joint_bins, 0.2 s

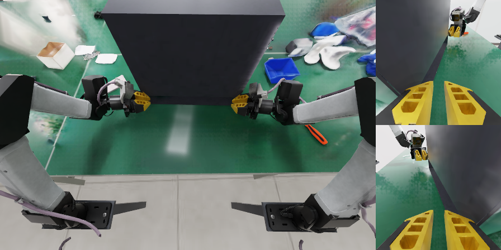R joints 2 120 49 33 -68 -35, 395 -184 63, 27 94 -21, 96 -28 0, 15. L joints -4 121 53 33 70 33, 402 169 70, 22 -96 -20, -98 -22 -1, 16. Camera 53 -1 563, 44 1 -90, 1 -100 -1

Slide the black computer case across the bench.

128 128 128 128 128 128 43 128 128 129 127 129 128 43
